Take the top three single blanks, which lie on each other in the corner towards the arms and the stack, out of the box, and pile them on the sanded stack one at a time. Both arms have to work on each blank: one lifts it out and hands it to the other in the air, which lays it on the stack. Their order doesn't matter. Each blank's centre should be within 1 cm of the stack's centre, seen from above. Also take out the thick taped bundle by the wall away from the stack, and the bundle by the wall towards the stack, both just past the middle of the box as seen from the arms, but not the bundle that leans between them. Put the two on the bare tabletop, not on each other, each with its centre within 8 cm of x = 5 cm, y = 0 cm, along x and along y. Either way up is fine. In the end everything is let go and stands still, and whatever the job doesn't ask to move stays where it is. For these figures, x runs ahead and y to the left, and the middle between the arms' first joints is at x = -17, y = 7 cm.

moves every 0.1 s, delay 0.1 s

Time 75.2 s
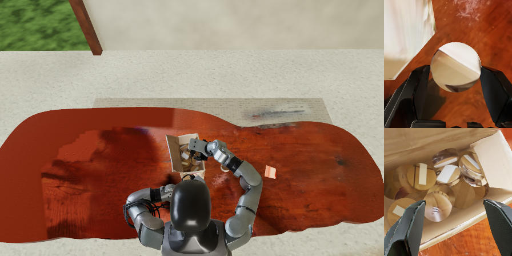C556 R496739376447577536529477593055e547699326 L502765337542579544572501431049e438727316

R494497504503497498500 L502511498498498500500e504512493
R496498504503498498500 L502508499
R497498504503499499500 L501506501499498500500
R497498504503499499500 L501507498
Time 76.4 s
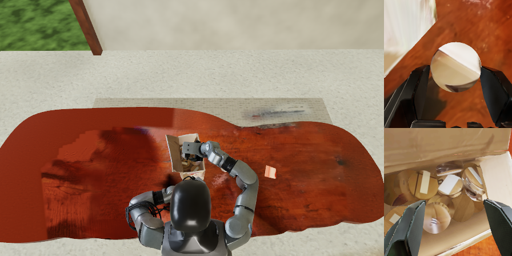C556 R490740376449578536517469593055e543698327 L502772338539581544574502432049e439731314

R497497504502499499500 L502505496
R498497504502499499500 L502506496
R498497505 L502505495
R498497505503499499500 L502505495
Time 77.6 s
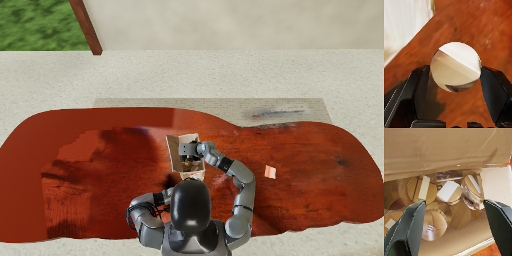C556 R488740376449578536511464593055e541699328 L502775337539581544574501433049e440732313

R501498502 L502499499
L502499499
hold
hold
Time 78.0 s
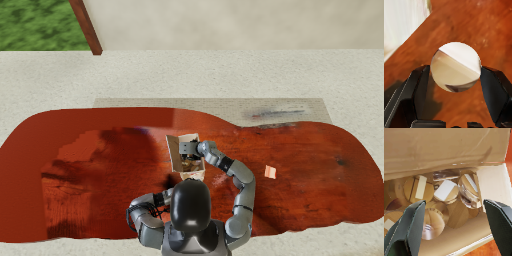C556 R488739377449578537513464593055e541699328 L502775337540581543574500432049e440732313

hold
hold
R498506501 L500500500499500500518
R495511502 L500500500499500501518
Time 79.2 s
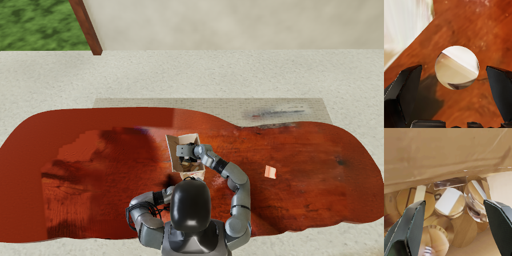C556 R484749379448577538514463592055e536705328 L502772337539581543574500433065e439731314

R497509504 L496490498
R497509504 L492489498501501499500
R496511505 L489487499
R496511505 L490487498
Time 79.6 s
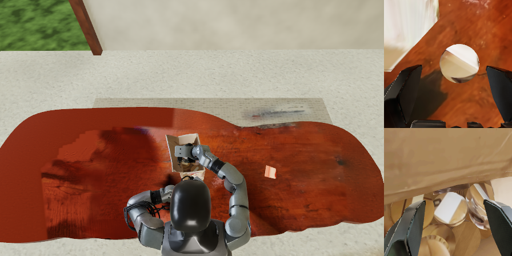C556 R482752381449577539514463592055e532706328 L499768337539581544574501433065e437729314

R496510504 L492489497e491498495
R498508503 L491490497500501499500e490499493
R499507503 L488493497
R498507503 L485493498501501499500
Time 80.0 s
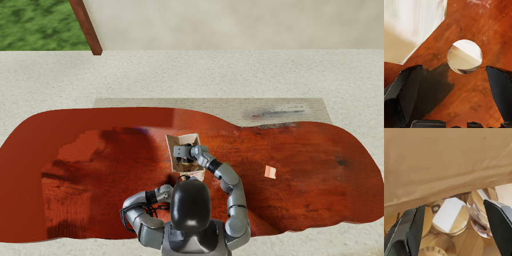C556 R480755382449577539515463592055e529708328 L495764337540581544574501432065e433727312

R497507503 L486494497
R498507503 L486494497
R498506502 L487494497501501499500
R498503502 L491496498
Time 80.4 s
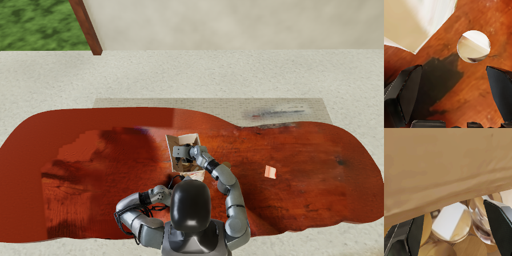C556 R479757383449577539515463592055e526709328 L489762335541580544573500432065e428724309

R498502501 L491495498
R498502501 L488495498
R497502502 L485495498
R498502502 L487495498
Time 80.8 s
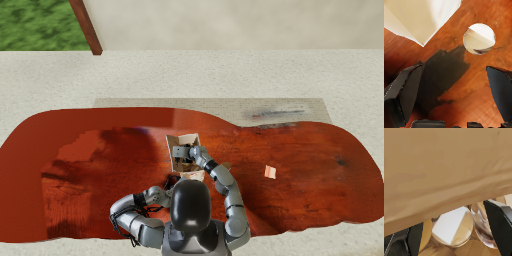C556 R478758383449577539515464592055e524709327 L485761335541580544573500432065e424721306

R499501502 L487494499
R499501502 L488495499
R497501501 L489496499
R497500501 L490496498499499500500
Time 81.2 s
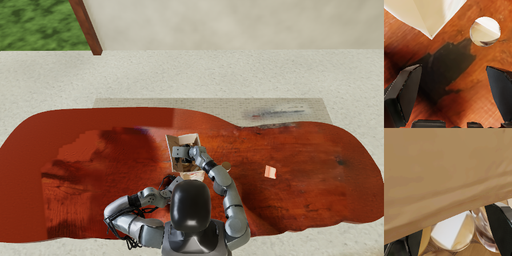C556 R478759384449577539516464592055e523709327 L481759334541580544573500431065e421717303

R499499502 L491496499
R499499501 L492497498e496497493
R499499501 L492498498e496497492
R498499501 L492498499
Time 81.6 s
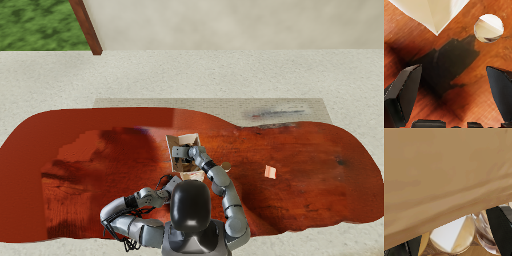C556 R478760384449577539515464592055e521709327 L478758333541580544573499432065e418714300

L492498500
L493499499
R500501501 L493499500
L494499499499499501500
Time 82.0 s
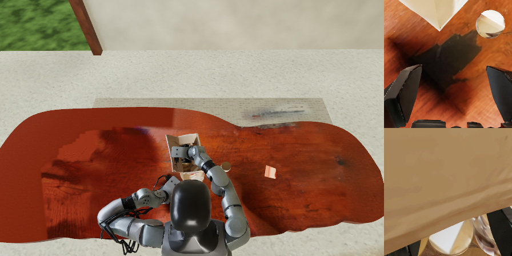C556 R477759384449577539514463592055e520709326 L475757333541580544573500432065e417713298

L494499499
L495500499
R500501501 L494500499
L495500498
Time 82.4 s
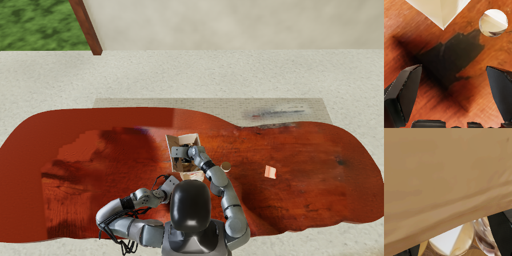C556 R477760384449577539514463592055e519709326 L474756333540581544574500432065e417711297

L494500499
L495499499
L494500500
L494499500
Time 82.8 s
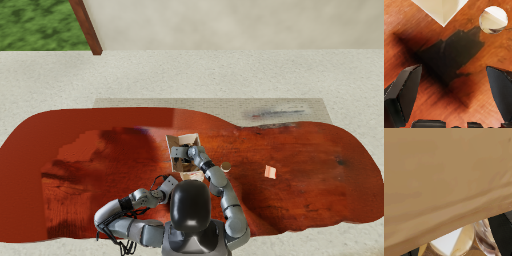C556 R477760384449577539514463592055e518709326 L473756333540581543574499432065e416709296

R500501501 L494500500
R499501500 L495500500
L497501500
L497501500
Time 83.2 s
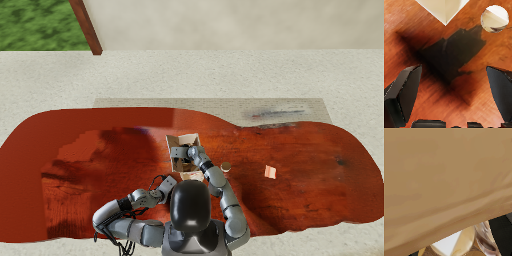C556 R477760384449577539514463592055e517709326 L472755333540581543574499432065e416708295

L497501500
L498501499
L499501500
hold
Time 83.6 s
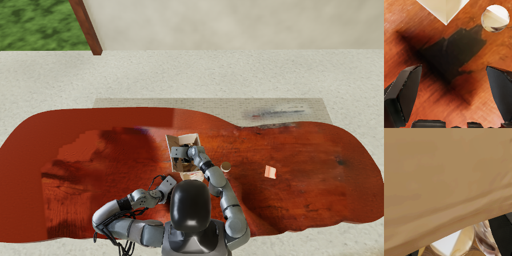C556 R477760384449577539514463592055e518709326 L471755333540581543574499432065e416707295

R500500500500500501486
R500501499500500501486
R500500500501500500492
R501500501501501500492
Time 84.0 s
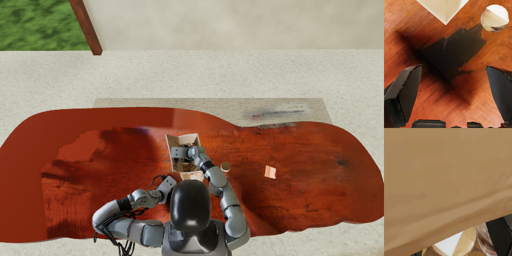C556 R477760384449577539514463592050e518709326 L471755333540581543574499432065e416708295

R501500501500500500492
hold
R503494500
R505489499
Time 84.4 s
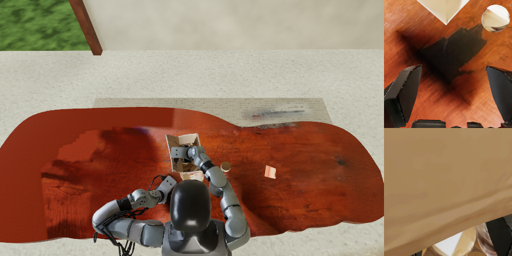C556 R478760384449577538513463592050e520709326 L471755333540581543574499433065e416708295

R503489498
R502491494
R501490492
R502488491
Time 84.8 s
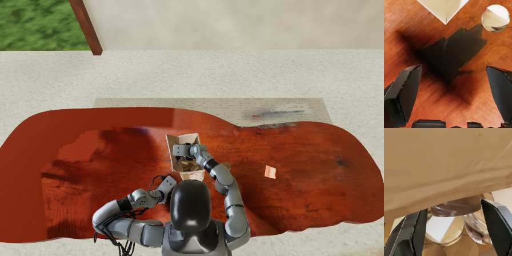C556 R480755385450576541515461591050e525708328 L471756333540581543574499433065e416708295

R500491491
R500490492
R501487492
R503485493
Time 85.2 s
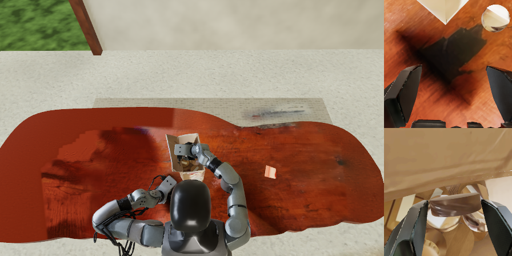C556 R483752384451577541514461591050e530706328 L471756333540581543574499433065e416708295

R501483493
R498488494
R496493495
R495496496
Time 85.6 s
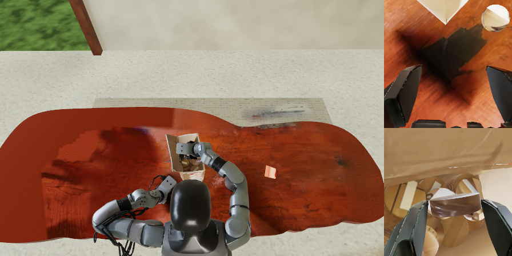C556 R484748382450577540514461591050e534704328 L471756333540581543574499433065e416708295

R496497497
R496497498
R496496498
R497497499
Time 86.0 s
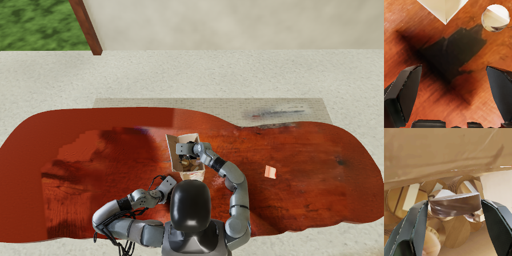C556 R484748382450577539514462592050e534704328 L471756333540581543574499433065e416708295

R498499499
hold
hold
hold
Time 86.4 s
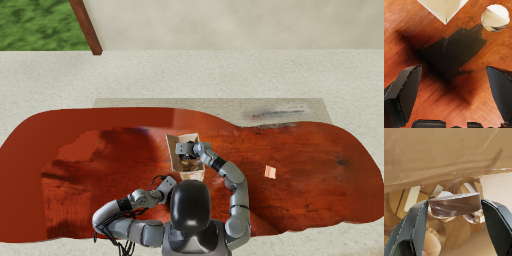C556 R483747382449577539514463592050e534704329 L471756333540581543574499433065e416708295

hold
R502495498
R505490496500500501490
R507487494
R507486493500500502490
R507486493
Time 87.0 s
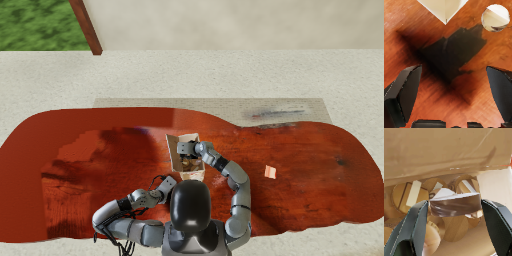C556 R486744380448576539514463592050e537702328 L471756333540581543574499433065e416708295

R506485493500500503490
R506486493
R504490495
R506493495499500503490
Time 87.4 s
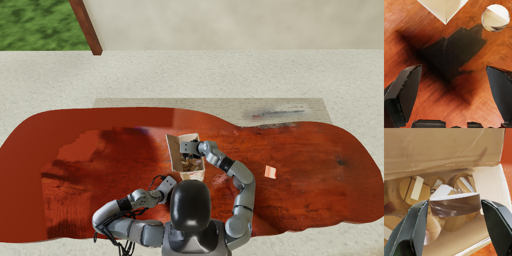C556 R488739379447575539515463592050e542700327 L471756333540581543574499433065e416708295

R509491494499500505490
R512490494499500507490
R510491492499499507490
R509490492499499507490
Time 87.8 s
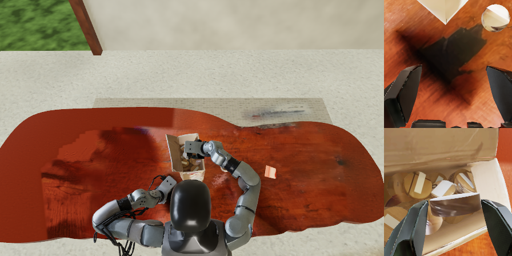C556 R492736377442572538518465592050e547700326 L471756333540581543574499433065e416708295

R510489492499499507490
R508491494499499506490
R509494494499499506490
R510496493499499507490
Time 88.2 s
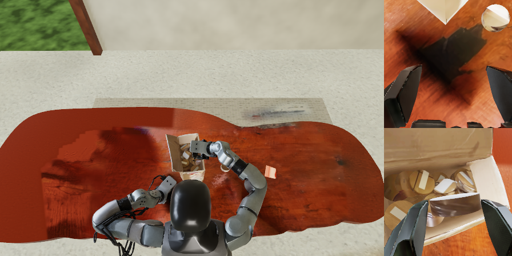C556 R496733375437569537519468593050e553700323 L471756333540581543574499433065e416708295

R513496492498500508490
R512495491498499508490
R512494492499499508490
R513494492499499508490
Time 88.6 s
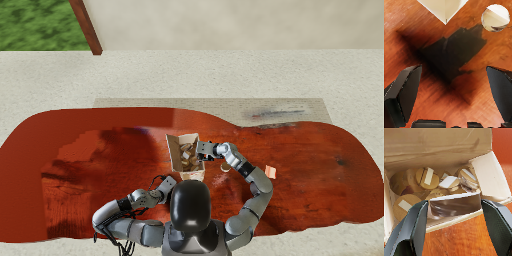C556 R501732372432564535522472594050e558702320 L471756333540581543574499433065e416708295

R510495494499499507490
R509498493499499507490
R510502492499500507490
R513504492498500506490
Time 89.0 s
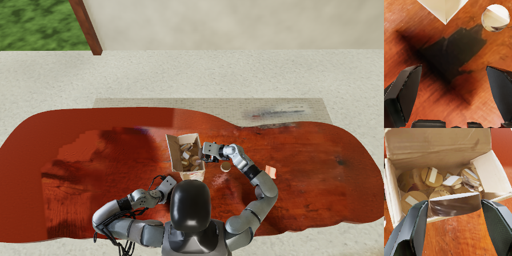C556 R505733370427560533524476594050e562703316 L471756333540581543574499433065e416708295

R511503492498500507490e509511488
R512503492498500507490e508511488
R514503493499501506490
R513501494500500506490
